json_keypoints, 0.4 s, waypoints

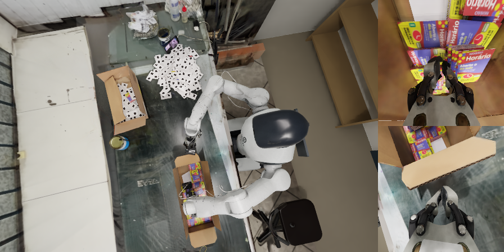R 470 17 141, 18 67 -72, 96 -27 -2, 0. L 478 349 55, -6 -5 -100, -99 -14 6, 0. Camera 475 48 1388, -2 -17 -99, -99 12 0
{"right": {"points": [449.1, -63.4, 228.1, 460.5, 19.5, 141.6, 479.8, 14.1, 141.2]}, "left": {"points": [485.3, 355.2, 174.3, 468.6, 348.0, 55.2, 488.3, 350.8, 54.0]}}

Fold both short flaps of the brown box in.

{"right": {"points": [448.8, -63.3, 228.2, 460.5, 19.8, 141.8, 479.7, 14.3, 141.4]}, "left": {"points": [478.2, 355.8, 175.1, 461.3, 348.5, 56.1, 481.1, 351.4, 54.8]}}
